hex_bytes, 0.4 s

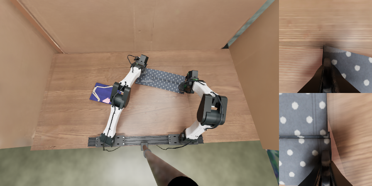R 347 908 352, 6 97 25, 97 1 -26, 12. L -10 907 528, -3 87 49, 100 1 3, 12. Camera 930, -1 94 33, 100 1 0

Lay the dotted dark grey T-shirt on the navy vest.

84D7D063D8197E6806FFF8D87BC67D74881C795FFF
